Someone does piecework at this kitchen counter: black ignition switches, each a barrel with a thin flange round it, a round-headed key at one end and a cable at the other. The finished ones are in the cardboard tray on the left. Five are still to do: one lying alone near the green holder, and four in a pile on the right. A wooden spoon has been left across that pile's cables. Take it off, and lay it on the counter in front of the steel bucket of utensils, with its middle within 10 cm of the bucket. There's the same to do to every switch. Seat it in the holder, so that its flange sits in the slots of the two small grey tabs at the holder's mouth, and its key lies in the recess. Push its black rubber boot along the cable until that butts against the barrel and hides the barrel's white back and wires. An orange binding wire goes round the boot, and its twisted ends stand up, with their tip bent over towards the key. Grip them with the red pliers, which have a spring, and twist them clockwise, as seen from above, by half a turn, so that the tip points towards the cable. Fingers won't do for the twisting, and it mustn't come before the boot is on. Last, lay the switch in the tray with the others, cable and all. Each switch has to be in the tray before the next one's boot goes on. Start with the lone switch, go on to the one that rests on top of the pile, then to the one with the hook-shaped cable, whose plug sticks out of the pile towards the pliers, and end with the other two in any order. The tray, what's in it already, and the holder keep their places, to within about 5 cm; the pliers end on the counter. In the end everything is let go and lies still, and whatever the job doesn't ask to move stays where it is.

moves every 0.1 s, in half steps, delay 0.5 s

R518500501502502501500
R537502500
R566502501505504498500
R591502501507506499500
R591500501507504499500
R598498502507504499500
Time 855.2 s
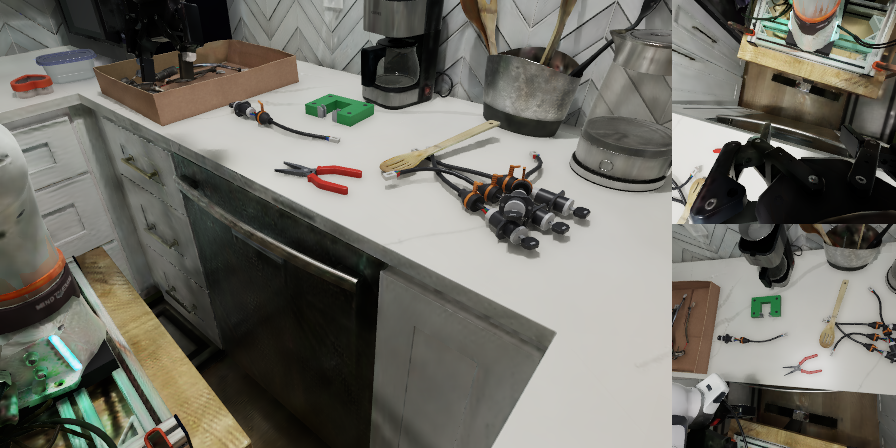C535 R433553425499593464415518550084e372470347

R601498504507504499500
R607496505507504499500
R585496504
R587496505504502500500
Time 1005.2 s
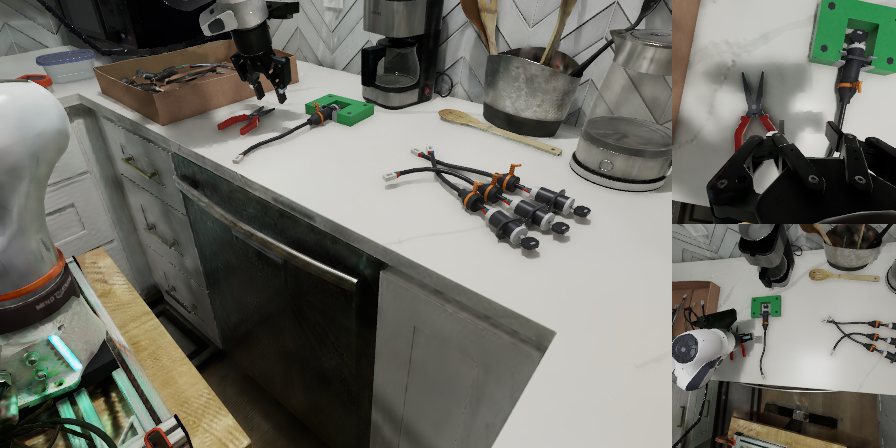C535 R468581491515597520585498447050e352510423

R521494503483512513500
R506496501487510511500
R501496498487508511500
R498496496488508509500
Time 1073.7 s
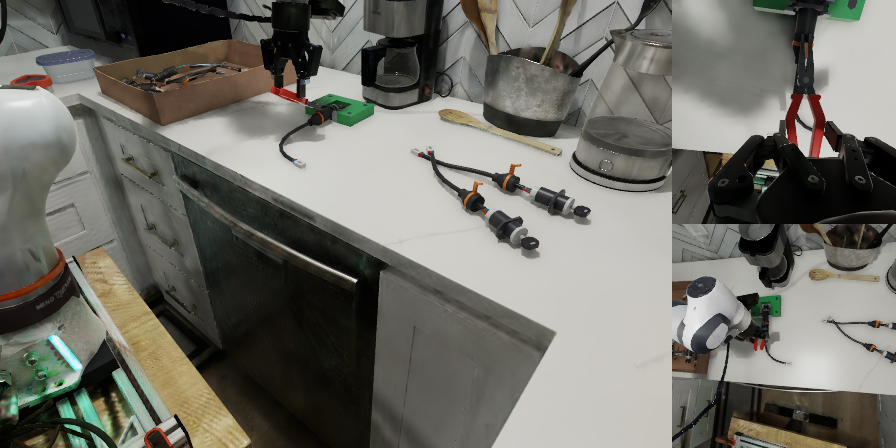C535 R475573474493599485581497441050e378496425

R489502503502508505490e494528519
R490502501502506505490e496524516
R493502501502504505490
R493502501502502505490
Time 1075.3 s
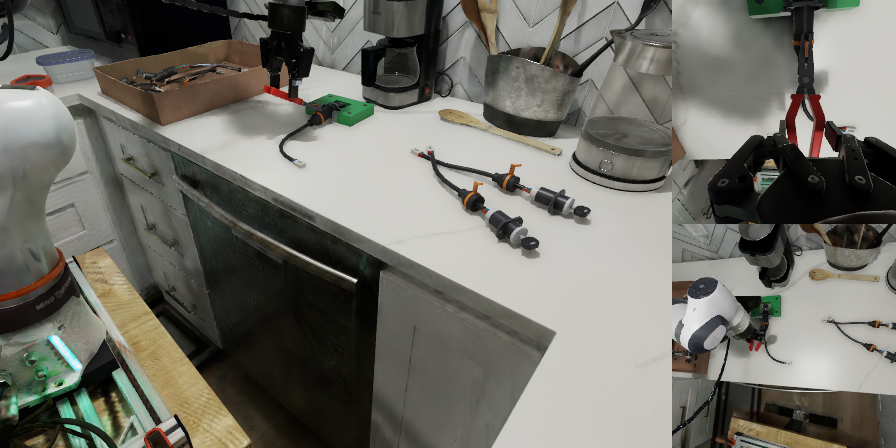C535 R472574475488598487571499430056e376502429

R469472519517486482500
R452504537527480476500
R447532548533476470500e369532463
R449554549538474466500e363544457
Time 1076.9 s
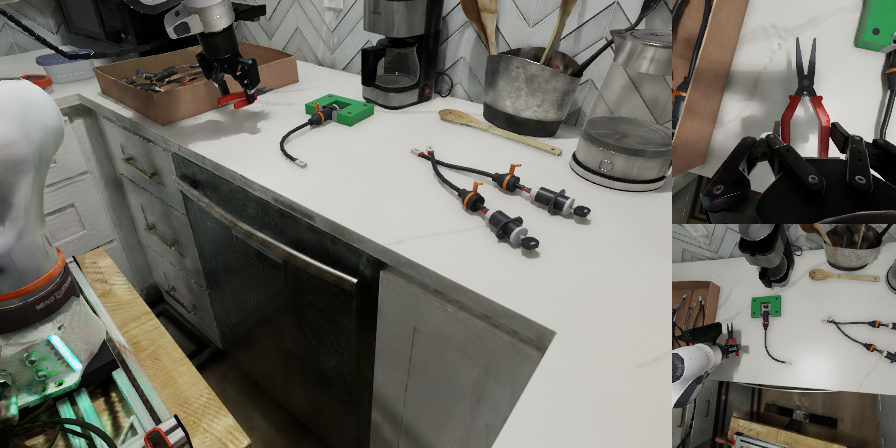C535 R445584493513594531589503455062e335515412

R519526499505500491500
R522516498504500493500
R523508497504500493521
R523506497504502493521
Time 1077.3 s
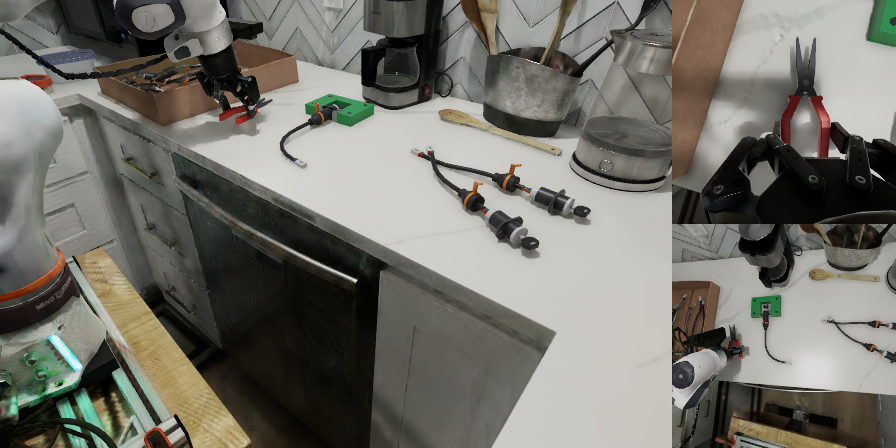C535 R445592493514594532589502455062e334517412

R522504498504502493519
R520504497504502493509
R517482498503500495500
R513460498
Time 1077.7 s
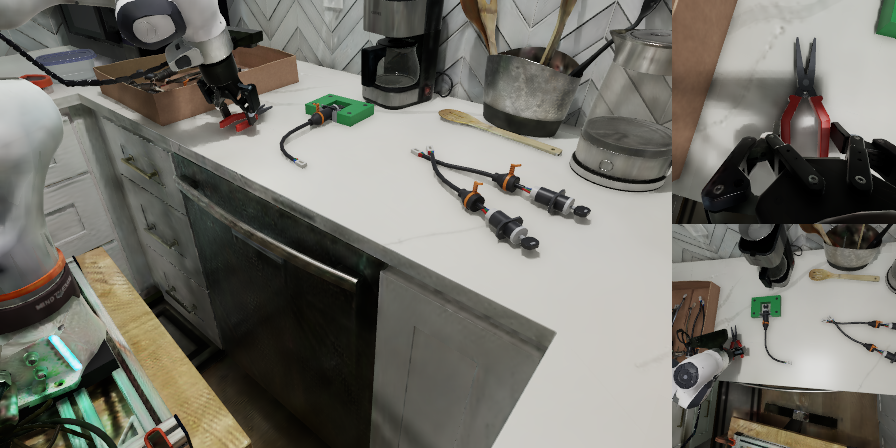C535 R445594493514593533589502455065e334518412

R529430498495504502500
R550408496490508506500
R570422498481512512467e580438541
R584446502479516518467e604440561
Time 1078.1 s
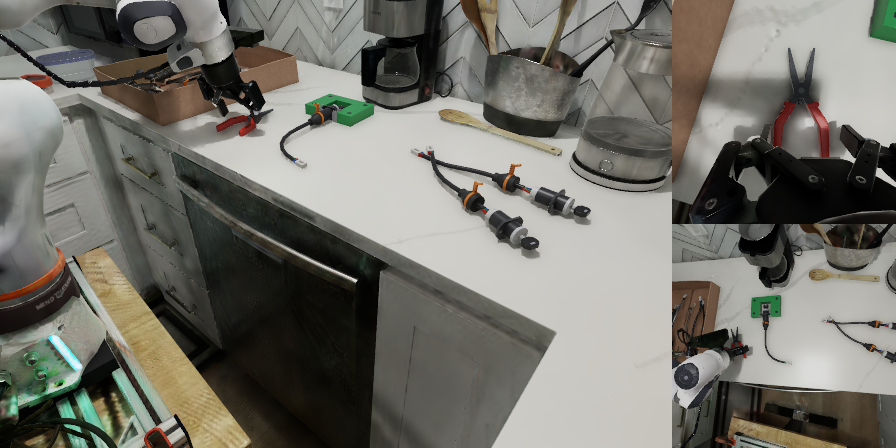C535 R447594493517593533589500455084e334517412

R589468502478518519470
R591478505477520521480
R588486506477520521489
R582490510475520520500
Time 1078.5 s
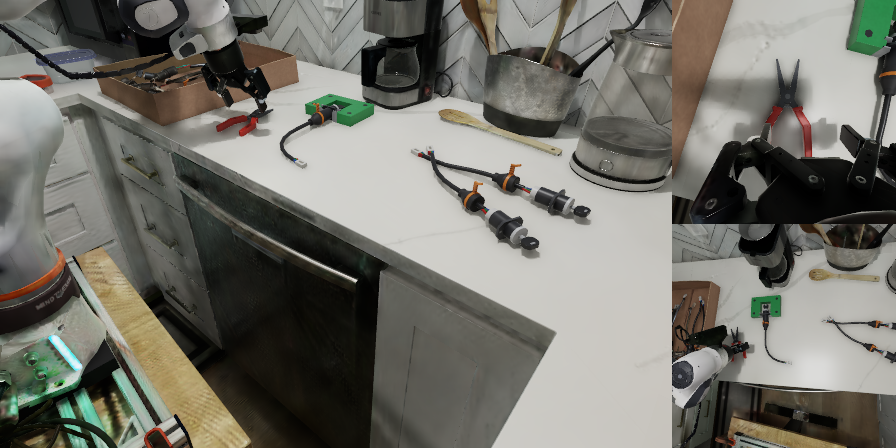C535 R453585492519594530589497454081e338515415

R573490509476518518500
R561490509479516516500
R548488509481514512500
R535490508484512512500
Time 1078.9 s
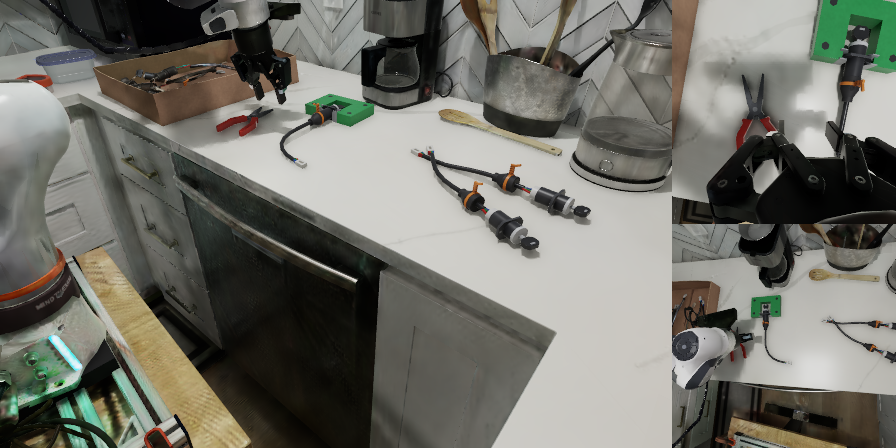C535 R468581491513597519585499447050e353511424

R524490507485512510500
R510492503488510509500
R506494501489508507500
R504494500489508507500
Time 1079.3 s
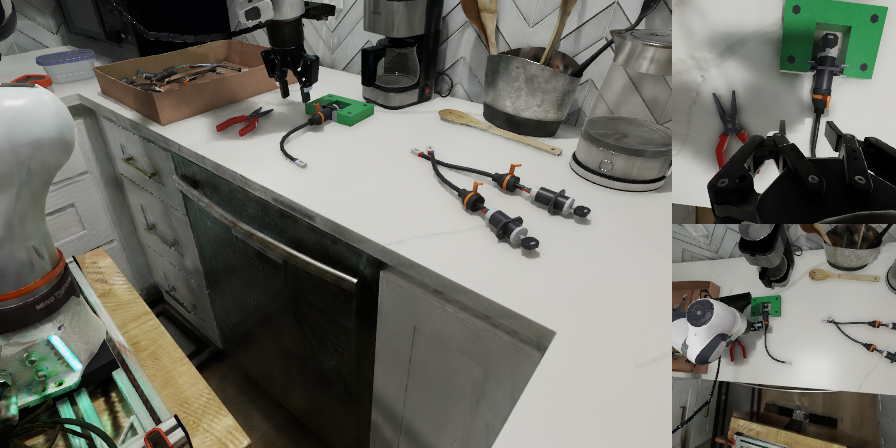C535 R480581491507599510582500442050e367510431

R505496498489510507500
R508496498489510507500
R509496496489510507500
R506496497489510507500
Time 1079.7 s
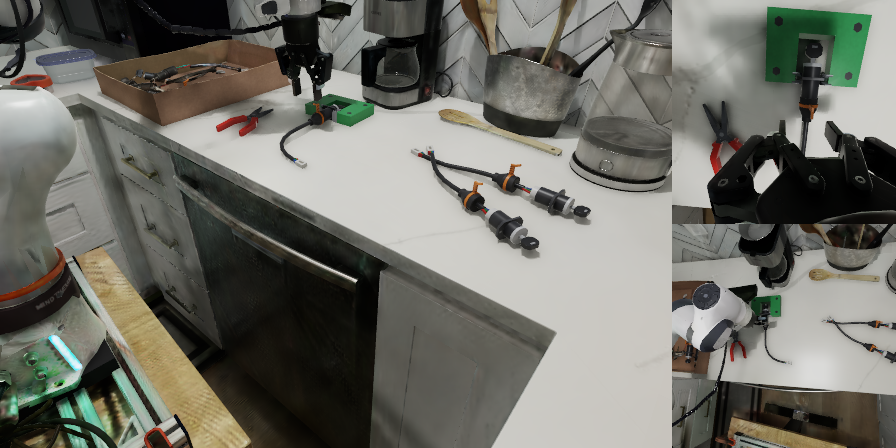C535 R485580492505600506580500440050e375511434

R501496498489508507500e527502506
R495496497492508507500e519502504
R492498498491506504500
R492500498492506502500
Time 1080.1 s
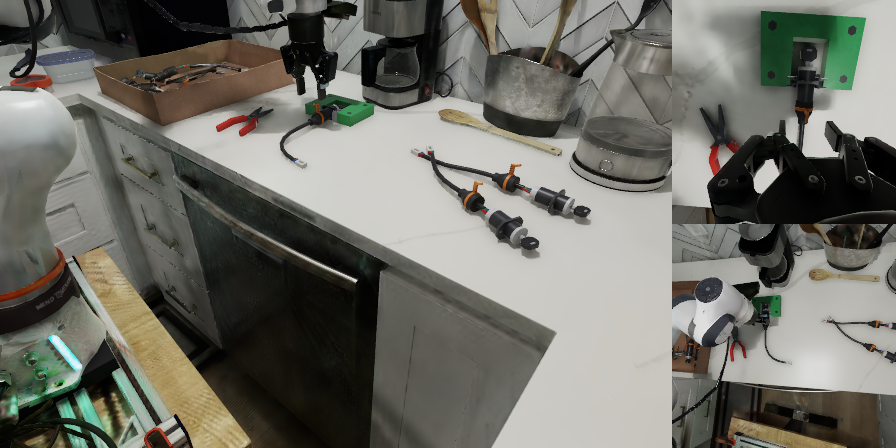C535 R487580492504600505579500439050e379511435

R490500497492506502500
R491502495492508502500
R495502493492506502500
R498502495493504501500
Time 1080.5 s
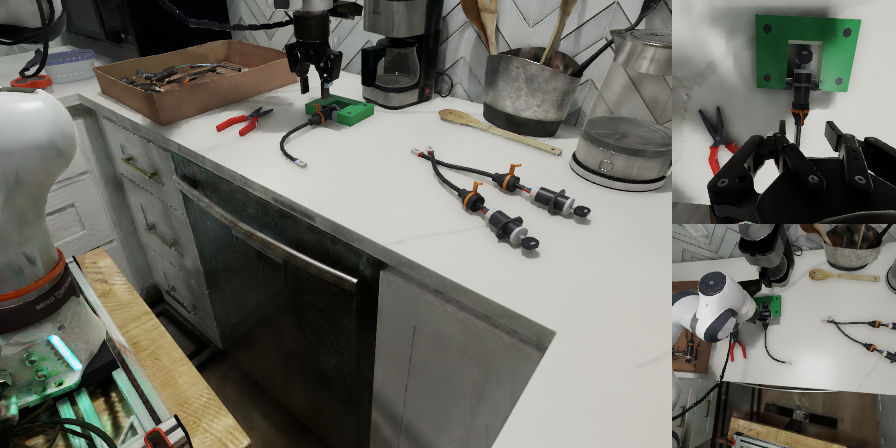C535 R488580492502600504579501439050e381511435

R502502497
hold
hold
hold
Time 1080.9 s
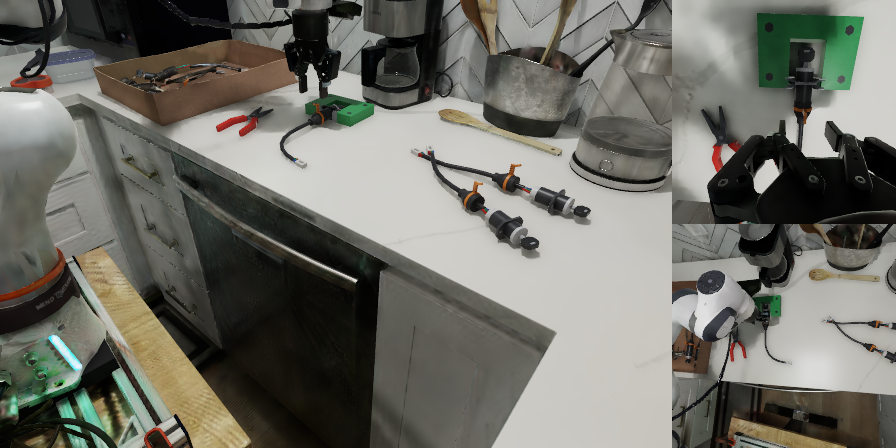C535 R487579492500600502578501437050e382511435

hold
hold
R506518506
R512534511496500502500
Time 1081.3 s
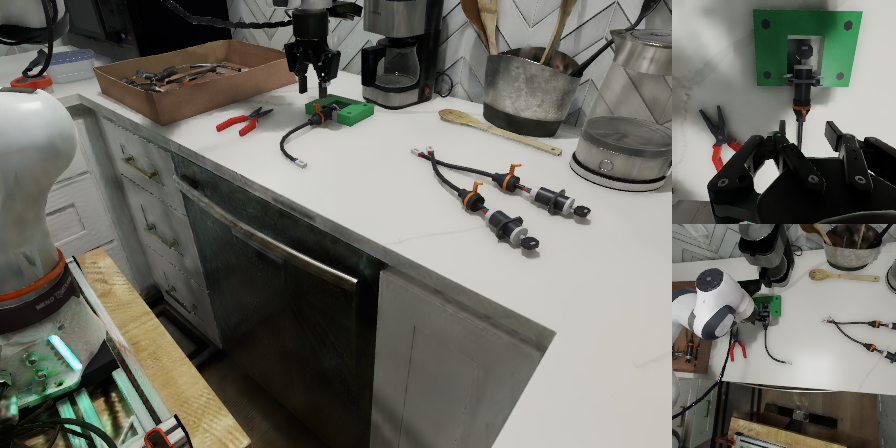C535 R487579492500600500577500436050e382512436

R517548514
R522556515496500502500
R518558513
R514556512
R508552514
R508548514
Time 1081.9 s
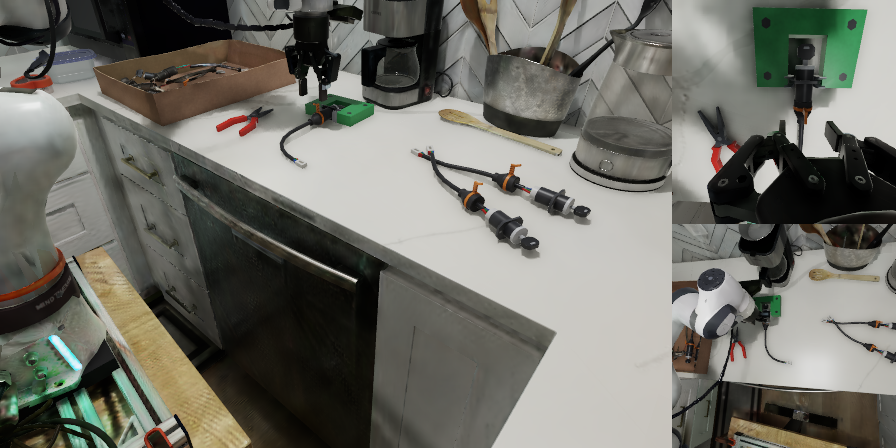C535 R487583492499600498577500436050e384513436

R508532514505500496500
R509520512506500497500
R509508512506500497500
R509504512508500498500
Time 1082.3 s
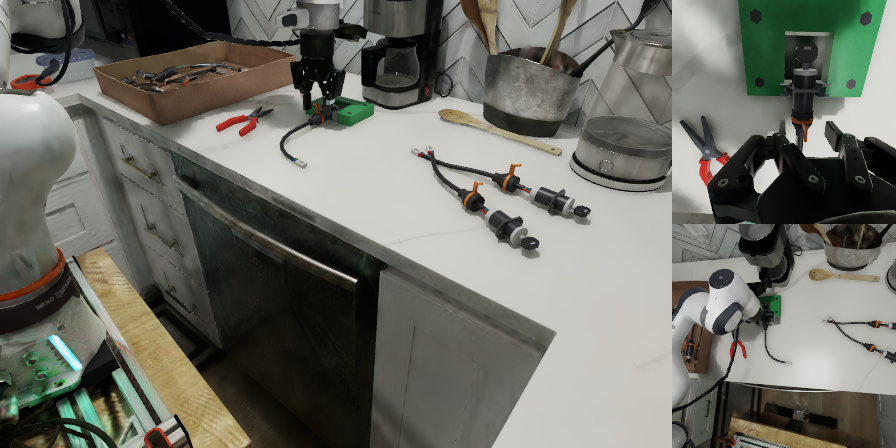C535 R489591492497600495577499437050e387516438

R509502512508500498500
R509502512508500498500
R507502508506500497460
R504504505504500498460
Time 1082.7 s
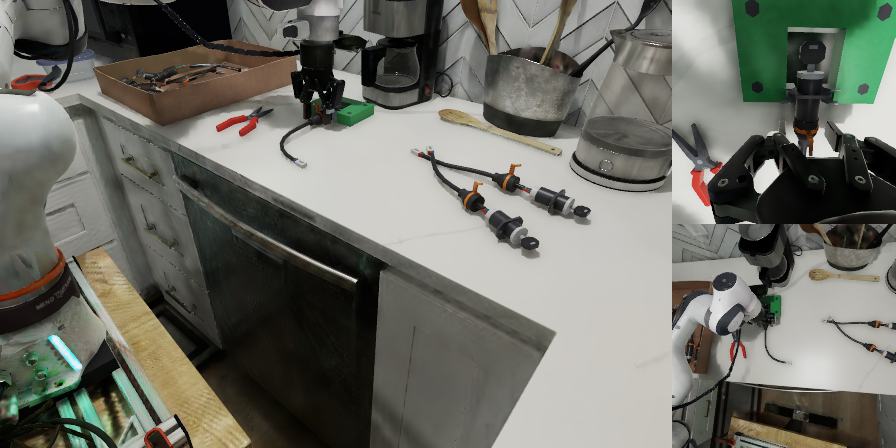C535 R489595492497600494577498437050e387518439

R502504501501500498460
R499504497501500498463
R499504497500500500469
R499504497500500500469
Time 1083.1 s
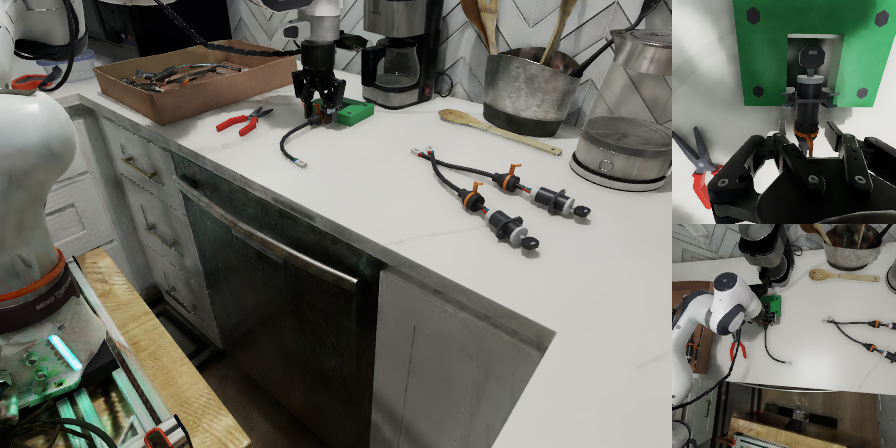C535 R490595494498600496577499436047e387518439

R499504497500500500469
R499504497
R499504497
R499504497
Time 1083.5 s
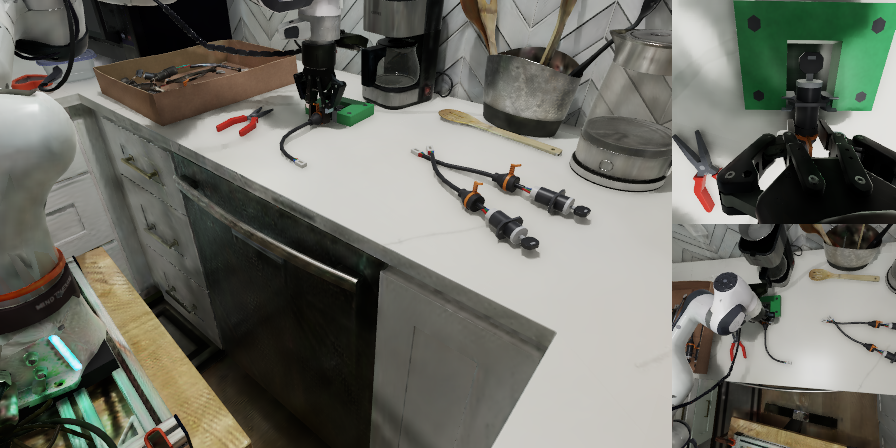C535 R490595494498600497577500436031e387518439

R499504497
R501482498
R502460501
R502432501
R503404502
R497366505500496500490
R492338507500492500490
R466348511500476500490
R439374507498462503490
R419416505497450505490
R408446503495446504490
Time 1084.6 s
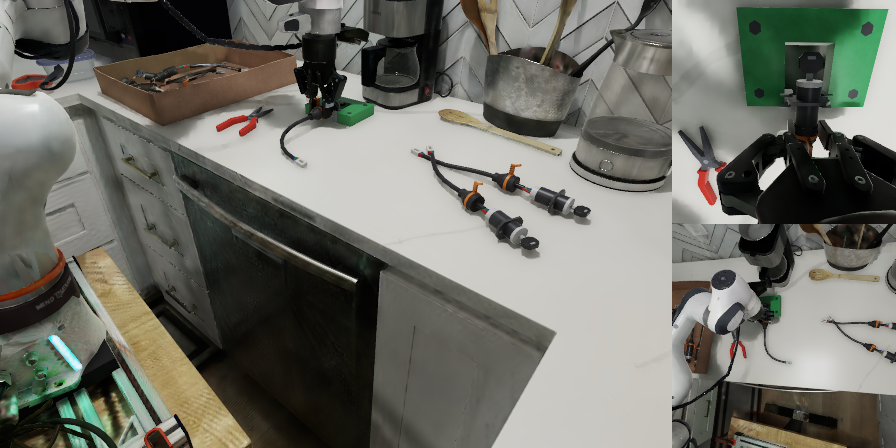C535 R491586495500600497578499437031e387516438

R408464501495444504490
R409470495494442503490
R413470492495442504490
R415468491496442502490
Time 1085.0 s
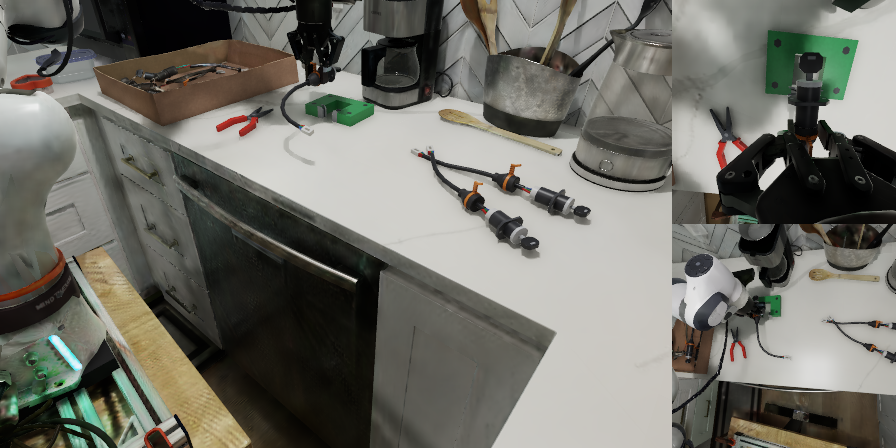C535 R486570498501600499586499448031e386511435

R417466492498442503490
R419466493498442503490
R421466494499442502490
R422466495499442502490e460448450
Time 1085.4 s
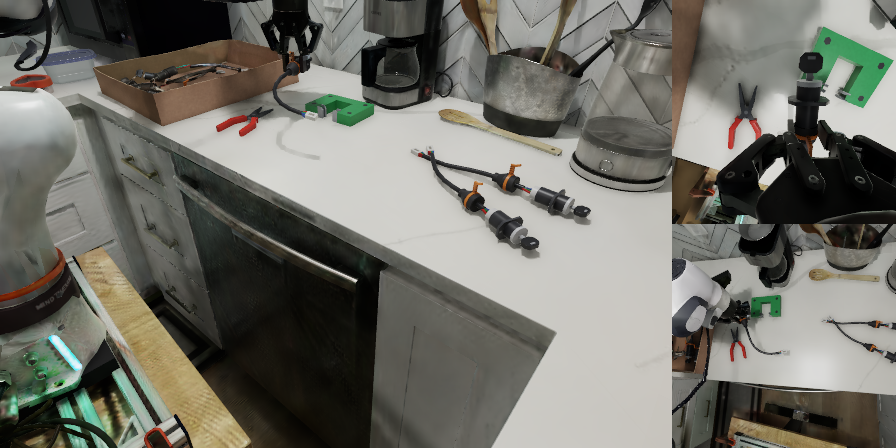C535 R474568501501600498597498475031e378508433

R422468495499440502490e463446447
R422468495498440503490
R425470499500440504490
R431472500500442504490
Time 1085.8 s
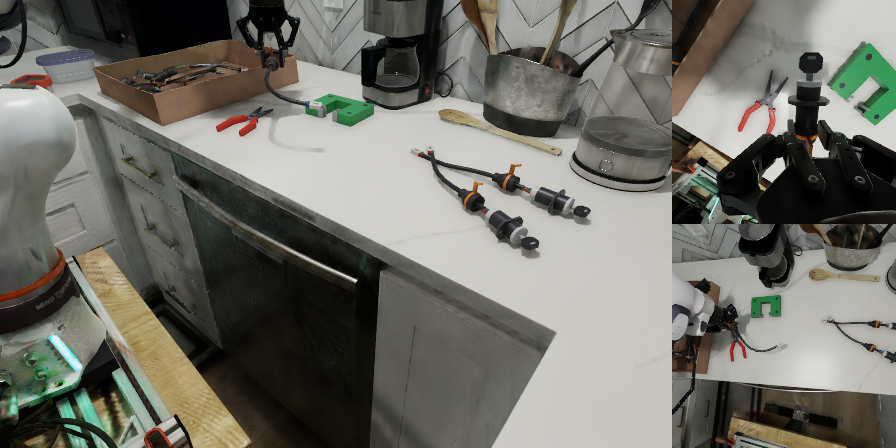C535 R462566504501600497600499503031e370505429

R441476503498442503490
R446478506498442503490
R455482511498440503490
R461484517498440503490
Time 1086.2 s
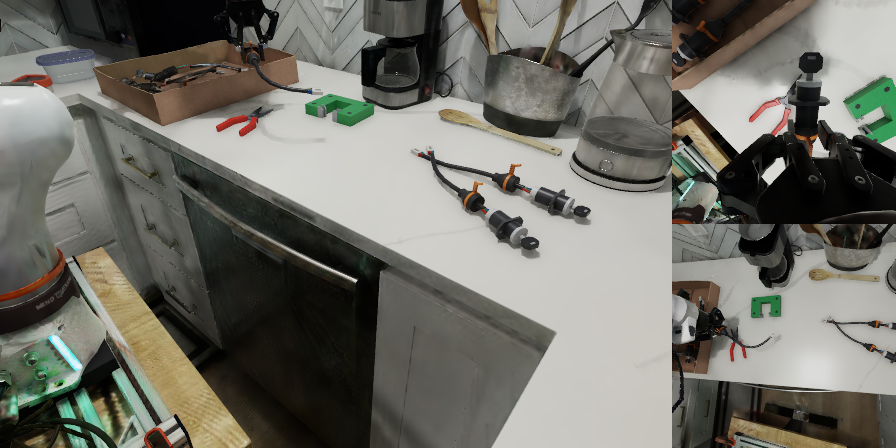C535 R450563506503600498595498532031e364502425

R468486521498440503490
R472484525499440502490
R474482529499440502490
R478480531497440501490e536464486
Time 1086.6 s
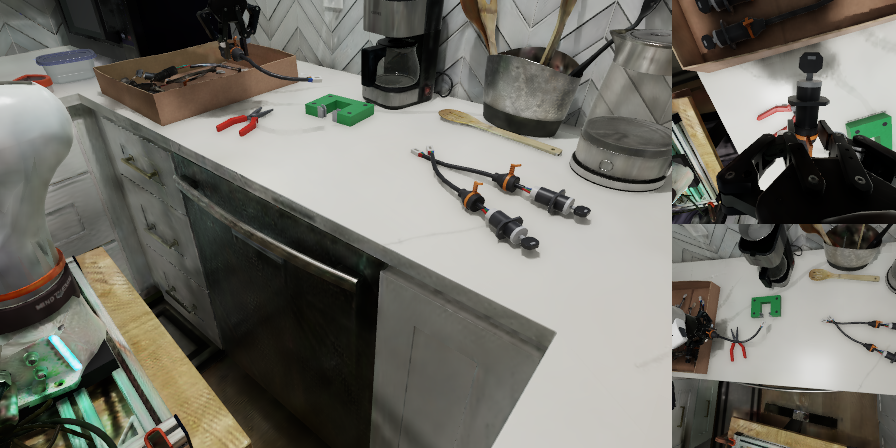C535 R442562509503600498582498558031e361499421

R480480532497438501490e539466488
R480478535498438503490
R480476535498440503490
R483476534498440503490
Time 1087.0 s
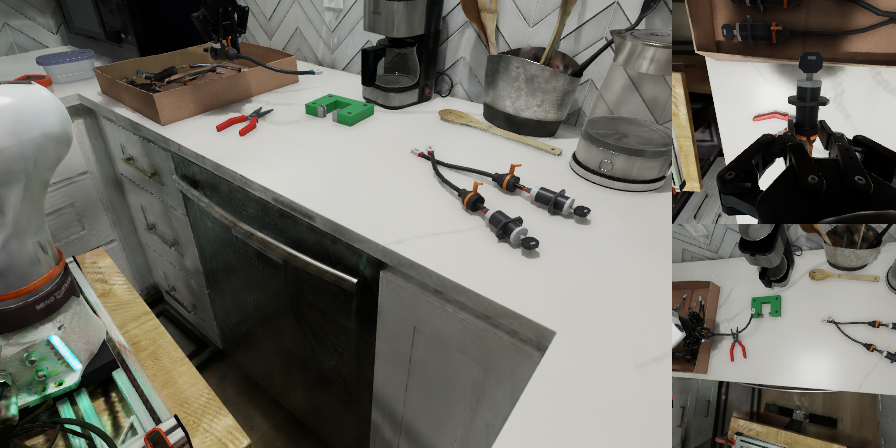C535 R437563514503600500562498579031e361498420

R483476534497440501490
R484478532497440501490
R484478532498440499490
R484480532498440499490
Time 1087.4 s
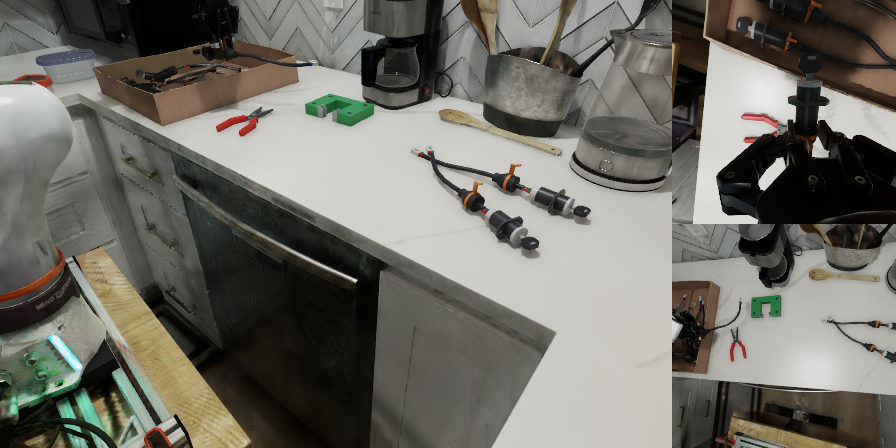C535 R433564520503600500536499593031e364497420

R484480532498438499490
R484480532498438499490e540486502
R486478533498440499490e541488505
R486478533498440499490
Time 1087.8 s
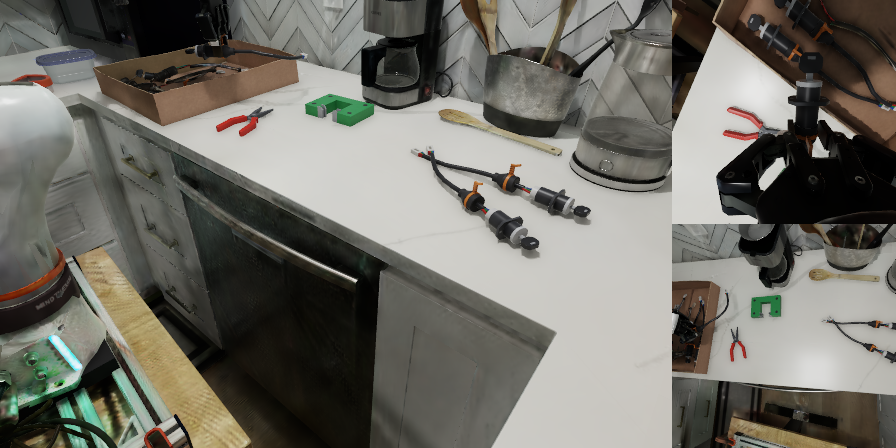C535 R430564525503600501508499600031e367497422

R487476532498440499490
R487476532497440498490
R487478532498440496490
R487480532498440496490
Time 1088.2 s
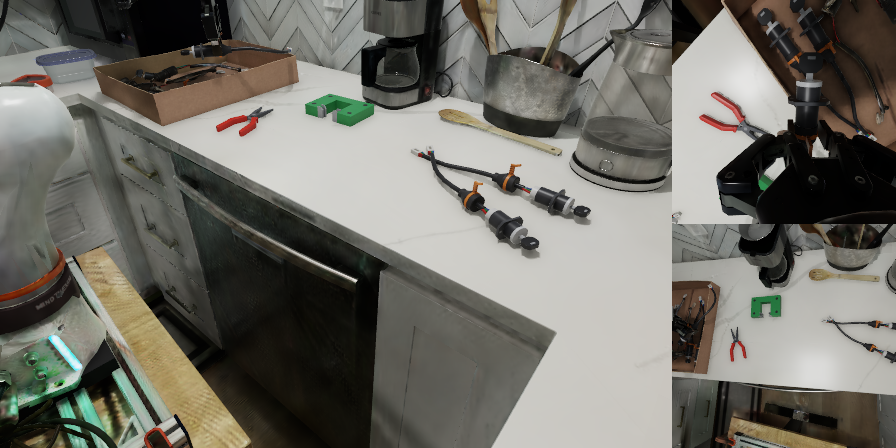C535 R427565531502600502479499598031e369497423

R489482531498440496490
R491484532496440495490
R495498536496440495490
R498512540495440493490
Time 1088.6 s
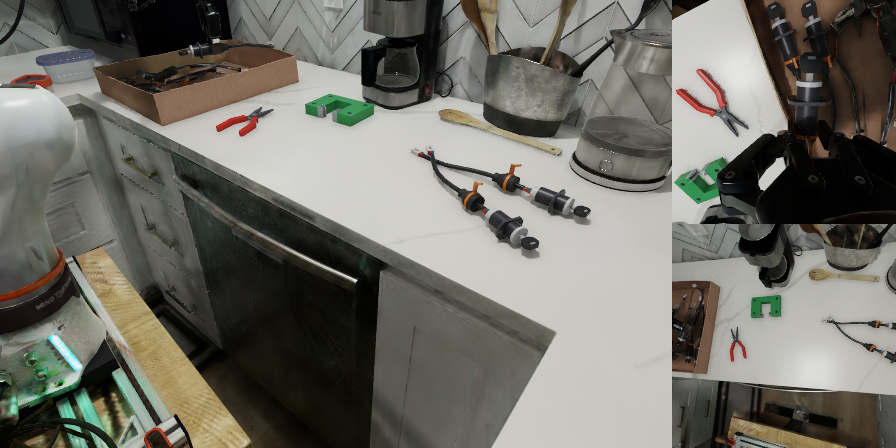C535 R423565538501600503448497586031e373498425

R509540537493452492490
R517562535493466492490e536548539
R523578536493476492490e535554540
R525558528496484491490
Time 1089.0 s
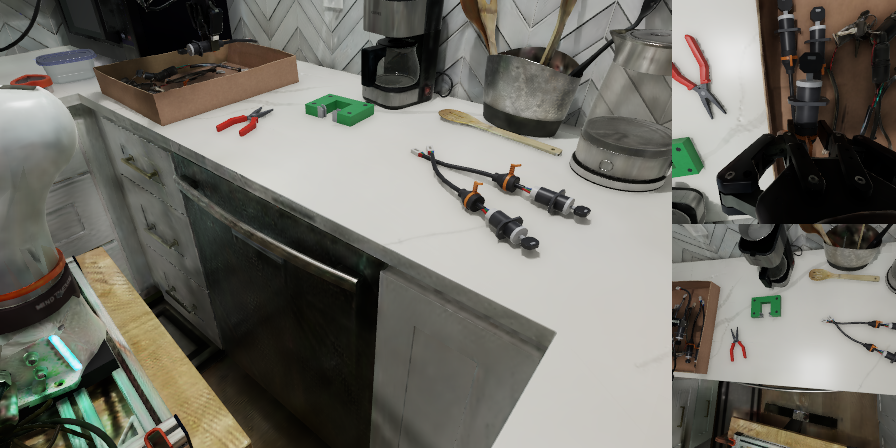C535 R419565543498600505428495570031e377500427

R526552524496488491490
R522544517496492491490
R518540517498494492490
R517538514498494492490
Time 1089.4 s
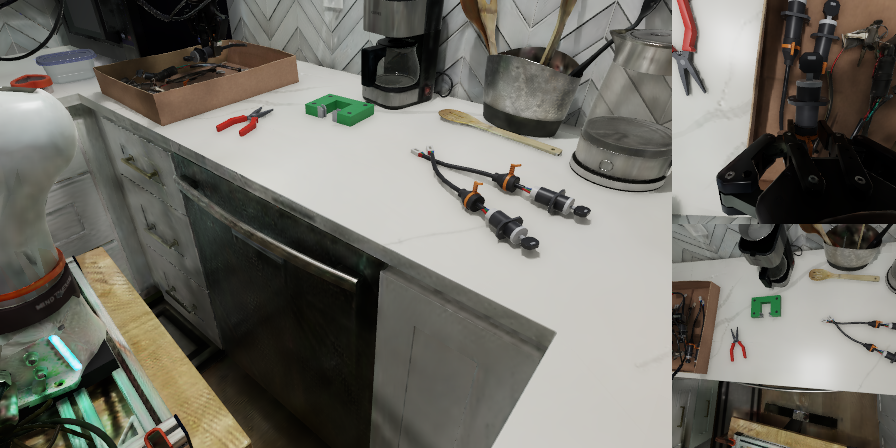C535 R419573549497600504417495555031e380504431

R515530513499494493490
R513524510498494495490
R509518508498496495490
R509514505499496497490
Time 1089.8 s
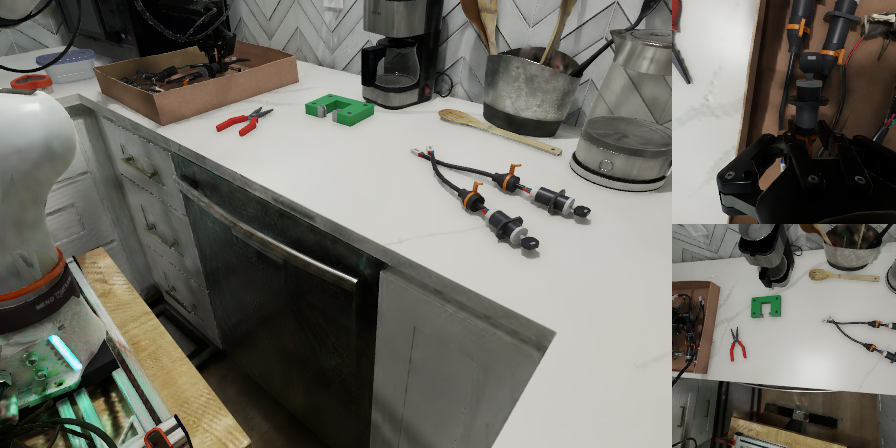C535 R421584552498600503415497553031e383510435

R506512506
R507514504
R505514503
R506512501
